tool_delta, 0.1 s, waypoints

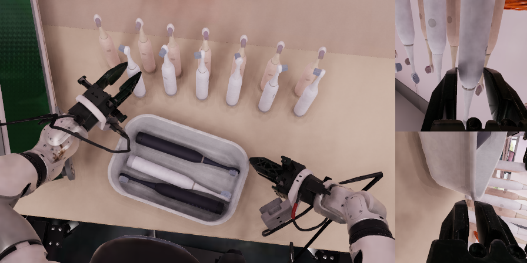R 105 905 200, -77 40 50, -34 -92 21, 8. L -120 837 353, 66 3 75, -75 6 66, 23. Camera 972, 0 96 28, 100 0 0

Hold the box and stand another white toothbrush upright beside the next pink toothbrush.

R500500500501500500501 L499499504507501500477
